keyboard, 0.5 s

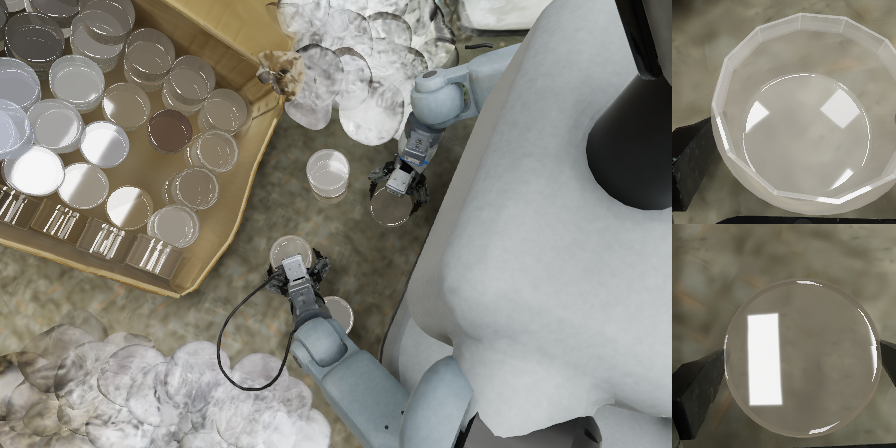R 124 1027 286, -21 87 -45, -91 0 41, 93. L -101 1065 180, -25 71 66, 94 0 35, 101. Camera 1085, 0 97 23, 100 0 0

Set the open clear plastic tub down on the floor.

R> d1 f46 w1 x11 L> d8 r41 s18 k1 e1
